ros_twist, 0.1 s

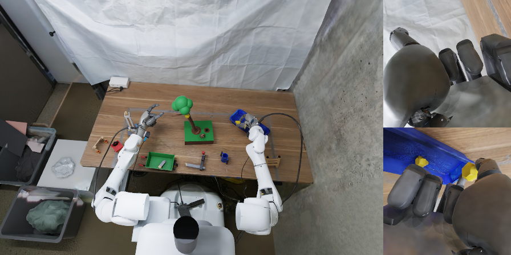R 648 -265 110, 19 44 -88, -83 54 9, 26, tips -29 -149 234, -27 -184 235, -7 -141 131, 15 -145 126, 32 -145 125. L 634 241 199, 46 -89 4, 81 40 -42, 95, tips -60 109 237, -62 219 236, -17 134 146, 1 139 144, 16 149 121. Camera -128 5 1299, 51 3 -86, 8 -100 2

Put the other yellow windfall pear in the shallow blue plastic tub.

right_twist: {linear: {x: 0.082, y: -0.103, z: -0.071}, angular: {x: -0.06, y: 0.03, z: 0.08}}
right_gripper: {position: 0.018}
right_thumb: {thumb_x: 0.000, thumb_y: 0.000, thumb_z: 0.000}
right_index: {index_x: 0.000, index_y: 0.000, index_z: 0.000}
right_middle: {middle_x: 0.000, middle_y: 0.000, middle_z: 0.000}
right_ring: {ring_x: 0.000, ring_y: 0.000, ring_z: 0.000}
right_little: {little_x: 0.000, little_y: 0.000, little_z: 0.000}
left_twist: {linear: {x: 0.000, y: 0.000, z: 0.000}, angular: {x: 0.00, y: 0.00, z: 0.00}}
left_gripper: {position: 0.095}
left_thumb: {thumb_x: 0.000, thumb_y: 0.000, thumb_z: 0.000}
left_index: {index_x: 0.000, index_y: 0.000, index_z: 0.000}
left_middle: {middle_x: 0.000, middle_y: 0.000, middle_z: 0.000}
left_ring: {ring_x: 0.000, ring_y: 0.000, ring_z: 0.000}
left_little: {little_x: 0.000, little_y: 0.000, little_z: 0.000}
